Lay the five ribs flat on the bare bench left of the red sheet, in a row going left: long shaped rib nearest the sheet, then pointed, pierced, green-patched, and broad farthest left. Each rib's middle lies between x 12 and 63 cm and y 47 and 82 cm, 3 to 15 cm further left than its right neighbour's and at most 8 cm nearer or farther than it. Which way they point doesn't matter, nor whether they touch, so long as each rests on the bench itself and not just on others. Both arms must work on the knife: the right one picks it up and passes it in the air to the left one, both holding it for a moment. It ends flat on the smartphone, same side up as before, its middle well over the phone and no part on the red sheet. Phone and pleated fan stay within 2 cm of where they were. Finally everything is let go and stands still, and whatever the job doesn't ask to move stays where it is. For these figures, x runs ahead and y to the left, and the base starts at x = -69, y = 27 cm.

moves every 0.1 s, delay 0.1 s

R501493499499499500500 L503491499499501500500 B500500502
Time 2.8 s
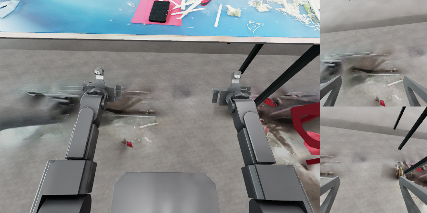C560 R574630348508554584599487499099e581604231 L439628351492553584599515500099e433604233

R500484498499498500500 L506482498497503499500
R503466497500496500500 L514461499497506500500
R506453496499494501500 L518445500497508500500
R511439495500494500500 L525429502499510499500
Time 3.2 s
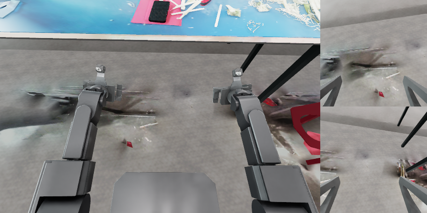C560 R573624345502561579599489506099e584603231 L444621348497563578599514492099e432604235

R514433494500494500500 L528425501498510500500
R513427496500493500500 L533427500498511500500
R515426496501493499500 L536429500498511499500
R516428494501492500500 L540433498497511500500
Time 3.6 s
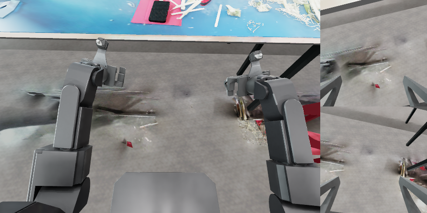C560 R576602341492567573598492518099e595599234 L455596347507571570597513477099e430600248

R518432491500493500500 L544436497496511499500
R521433490499494499500 L553440496496512498500
R521434489499493500500e548464516 L553443496496512498500e402390588
R524437489500493499500e554456511 L539453491495513510500e413370589
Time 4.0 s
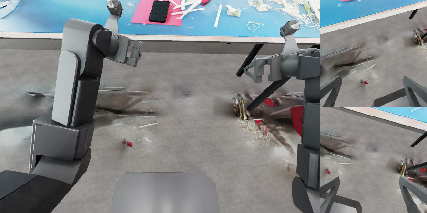C560 R582578336480572567596499529099e608589240 L475574345523576561593502463099e425583271

R528444485498493496500 L545454490493513508500e465378580
R520452487498494499500 L555459489495514505500
R521458488499495499500e547445492 L550467491496512503500
R521468488499496497500e540449487 L542481491494509500500e523457530
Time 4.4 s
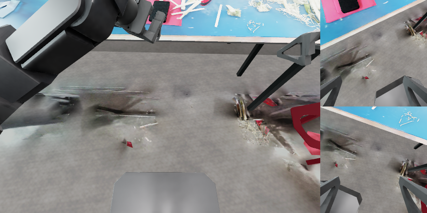C560 R591559330474575561592501539099e626572241 L493557342528582551586502449099e412546296

R517477490498497497500 L534485495496506502500e522463523
R507486494499497500500 L521487499497503502500
R507488498500498501500e516473491 L518493498497503501500
R506492499e515475491 L509499498e504487505
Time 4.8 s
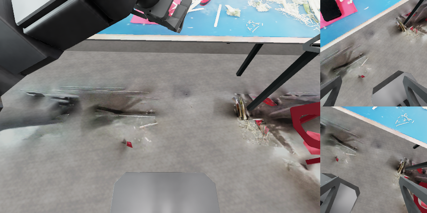C560 R594552326469575558590502544099e636559238 L503551341529584546583502444099e418535303

R510499499499502496500 L503502499e500490502
R499504501 L499498501
R496504501
R497503501
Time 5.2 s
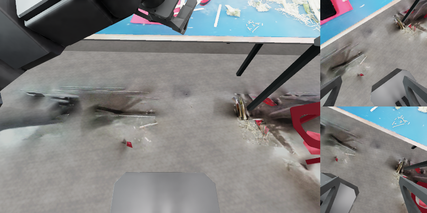C560 R597550326473577558591499542099e639554236 L504552340529585544582501443099e419533304

R496503501
R498503501
R499501501
hold
B505499500
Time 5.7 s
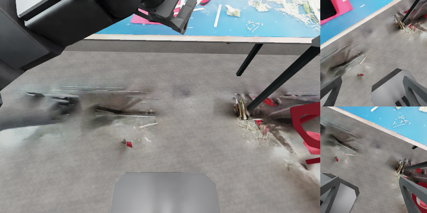C560 R597551326473577558590499543099e638554237 L504552340529585544582501443099e420533305

B510498500
B514497501
B518496500
B519495500
B520494500
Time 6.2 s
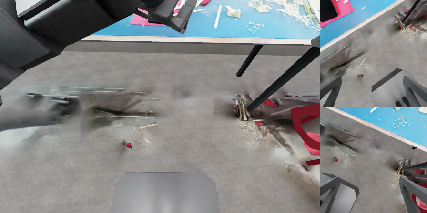C560 R596552327473577558591499543099e637556237 L503553342529585544582501443099e418534306

B520494500
B520494501
B520494500
B520494500
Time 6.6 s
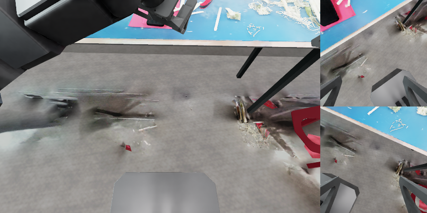C560 R598549326473577558591499542099e639552236 L505550341529585544582501443099e421531305

B520495500
B520495500
B520495500
B520494500
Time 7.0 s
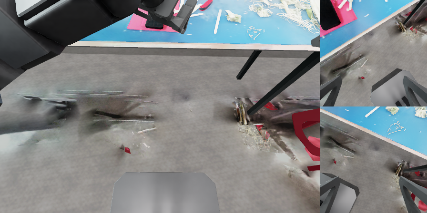C560 R596550332473577559591499542099e638554242 L504551347529585544582501443099e419532311

B520494500
B520494500
B520494500
B519495500
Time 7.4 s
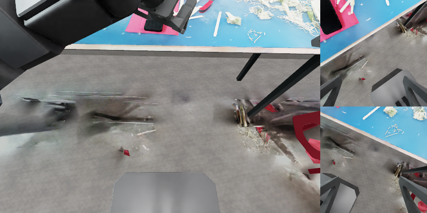C560 R599551334473577559591499542099e640554243 L507552349529585544582501443099e422533313

B519495500
B519495500
B520494500
B520494500
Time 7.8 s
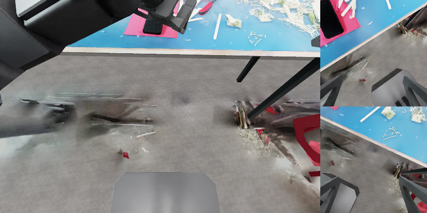C560 R598550330473577559591499542099e639553240 L505551345529585543582501443099e420532309

B520494500
B520494500
B520495500
B520495500
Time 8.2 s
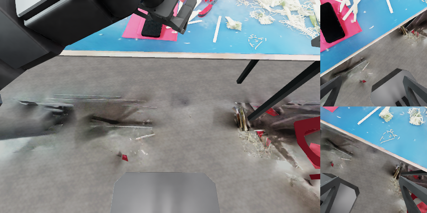C561 R599553326474577559591499542099e639556236 L506554341530585543582501442099e421535306

B520495500
B520494501
B520494500
B519494500
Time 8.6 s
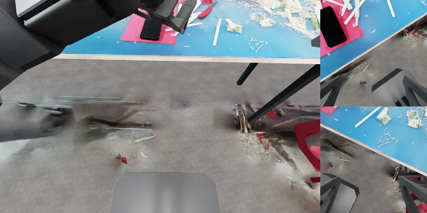C561 R598553328474577559591499542099e639556237 L506554343530585543582501442099e421535307

B519494500
B519495500
B520495500
B520495500
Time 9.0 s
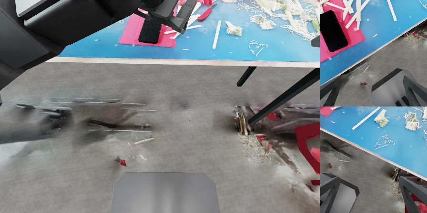C560 R603554324474577559591499542099e643557233 L510555339530585543582501442099e425536304

B520494500
B520494500
B520494500
B520494500
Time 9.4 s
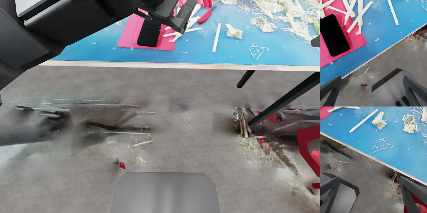C560 R596552328473577558590499543099e638556238 L503553342529585544583501444099e418534306

B520495500
B520495500
B520495500
B520494500
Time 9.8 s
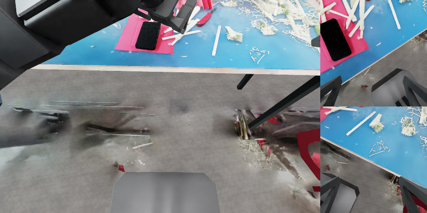C560 R596551325474577559591499542099e637555234 L504552340530585543582501442099e419533305

B520494500
B519494500
B519494500
B519495500
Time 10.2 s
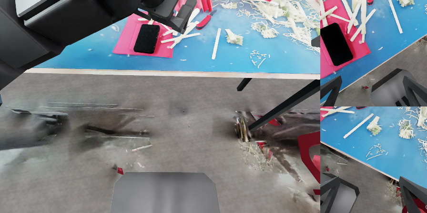C560 R598552328473577559591499542099e639556237 L505554342529585543582501443099e421535306

B520495500
B520495500
B520494500
B520494500
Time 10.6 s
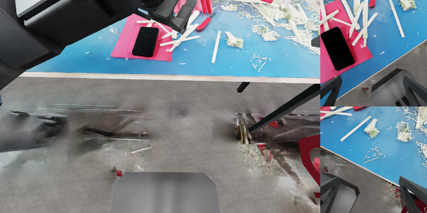C560 R598551328473577558590499543099e639555238 L505553342529585544582501443099e420534306

B520494500
B520494500
B520495500
B520495500
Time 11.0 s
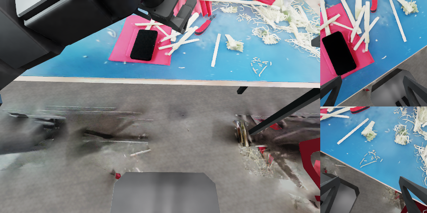C560 R595552328473577558591499542099e637556237 L503553342529585544582501443099e418534306

B520495500
B520494500
B519494500
B519494500
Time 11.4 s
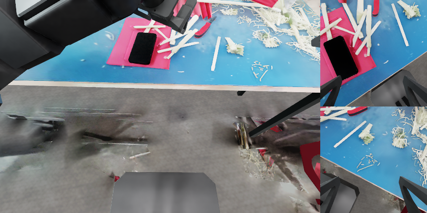C560 R598552328473577559591499542099e639556238 L506554343529585543582501442099e421535308

B519494500
B520495500
B520495500
B520495500
